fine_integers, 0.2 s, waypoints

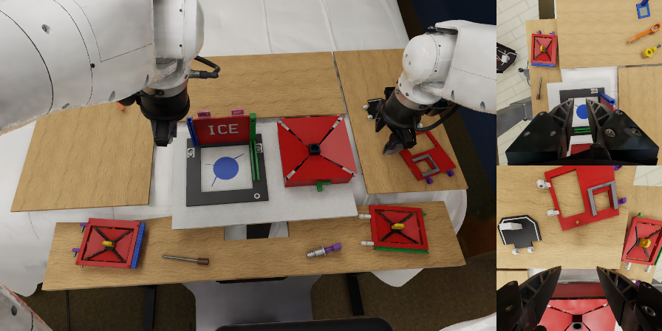R 455 -290 109, 0 -1 -100, -100 -3 0, 58. L 416 171 225, 1 16 -99, 100 -1 1, 19. Camera 89 34 735, 44 -2 -90, -4 -100 0
45502,-28956,10860,22552,-21817,94,5811,41631,17055,22534,-21450,-21358,-1863,1891

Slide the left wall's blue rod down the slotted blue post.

45504,-28955,10863,22554,-21818,93,5795,39643,19144,22357,-21634,-21346,-1647,1958
